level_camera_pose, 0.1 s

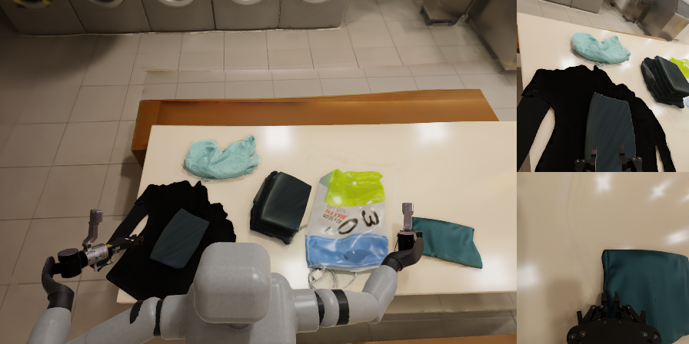R 707 1322 477, 53 72 45, 85 -47 -24, 10. L -479 1164 390, 52 65 56, 86 -40 -33, 35. Camera 1351, 0 86 51, 100 0 0
R677831369553572545585453476010 L380791348552565556586460467035

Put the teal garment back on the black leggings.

R676831369553572545585453476000 L380791348552565556586460467036
